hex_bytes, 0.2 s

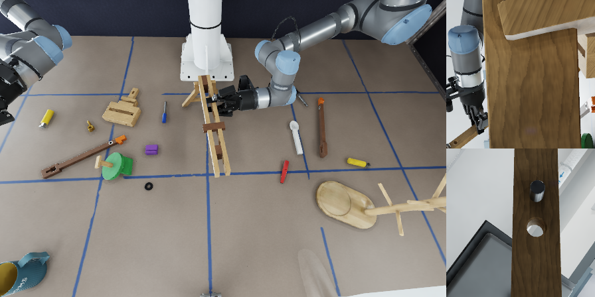R -609 397 218, -32 -6 -95, -76 -58 29, 31. L -24 553 425, -98 -2 -21, 0 99 -11, 45. Camera 703, 4 91 41, 100 -5 0

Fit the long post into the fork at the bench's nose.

8C081D84E7298AC790FFD800800800800800800F19
